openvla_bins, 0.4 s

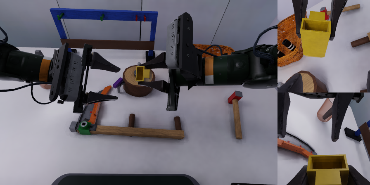R 15 -43 368, -87 -1 50, 7 -99 11, 36. L -64 -23 375, 90 16 41, -5 96 -27, 69. Camera 439, 3 -65 -76

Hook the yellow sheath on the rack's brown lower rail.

122 133 125 115 116 128 0 128 128 128 128 128 128 178
